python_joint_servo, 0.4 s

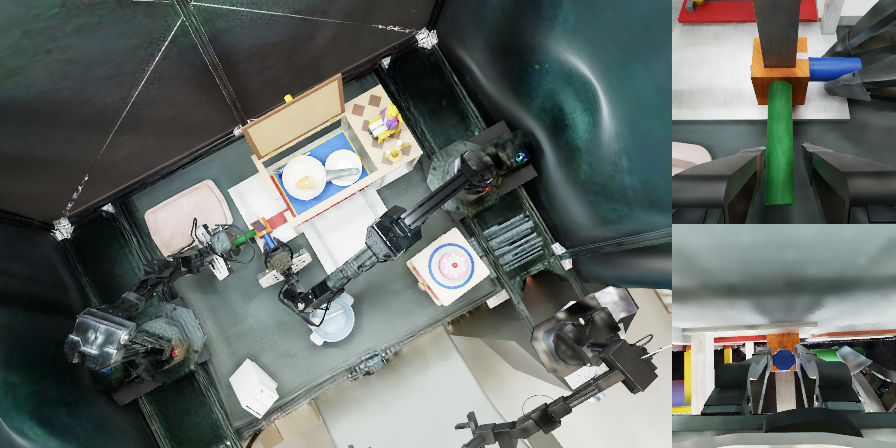R joints 9 60 -34 -66 86 121, 103 94 33, 92 4 -39, -2 100 5, 22. L joints 43 1 61 74 -29 -38, 146 171 36, 2 -71 -71, -100 -2 -1, 24. Camera -109 9 1459, 12 -7 -99, -48 -88 0
right.servo_j([0.158, 1.053, -0.600, -1.153, 1.503, 2.110])
right.gripper.move(0.022)
left.servo_j([0.759, 0.018, 1.066, 1.288, -0.505, -0.670])
left.gripper.move(0.024)

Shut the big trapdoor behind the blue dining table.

right.servo_j([0.156, 1.042, -0.581, -1.152, 1.486, 2.117])
right.gripper.move(0.034)
left.servo_j([0.752, 0.019, 1.073, 1.268, -0.504, -0.653])
left.gripper.move(0.036)
